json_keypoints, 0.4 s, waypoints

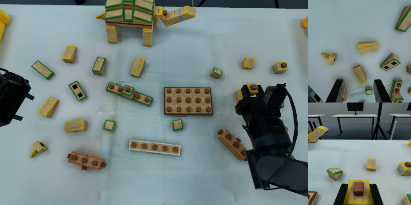R 364 -298 78, 97 3 -26, 3 -100 -1, 31. L 279 333 152, 0 0 -100, 94 -34 0, 47. Camera 154 0 623, 29 0 -96, 2 -100 1
{"right": {"points": [247.8, -302.1, 109.0, 362.8, -272.4, 78.4, 364.6, -323.4, 78.1]}, "left": {"points": [279.0, 332.6, 272.3, 310.7, 321.1, 152.3, 247.8, 344.0, 152.2]}}

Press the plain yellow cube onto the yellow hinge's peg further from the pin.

{"right": {"points": [250.0, -304.0, 102.6, 365.6, -289.1, 72.1, 366.4, -309.1, 72.1]}, "left": {"points": [279.2, 332.6, 272.3, 311.2, 321.0, 152.4, 247.5, 344.2, 152.3]}}
